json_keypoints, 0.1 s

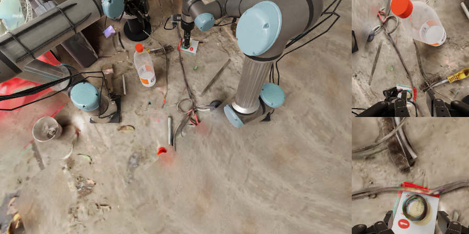R 412 -51 62, 0 0 -100, 100 -3 0, 72. L 331 153 312, -10 -42 -90, 26 86 -43, 34. Camera -304 29 991, 26 -1 -97, -1 -100 1
{"right": {"points": [412.1, -50.6, 181.9, 365.4, -49.5, 62.0, 457.7, -52.1, 61.7]}, "left": {"points": [342.6, 203.9, 420.6, 337.8, 176.7, 300.7, 323.4, 129.7, 324.3]}}

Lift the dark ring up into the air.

{"right": {"points": [411.6, -50.7, 181.4, 364.9, -49.9, 61.6, 457.2, -52.6, 61.2]}, "left": {"points": [340.8, 174.3, 423.9, 336.3, 149.8, 303.3, 326.5, 100.7, 326.2]}}
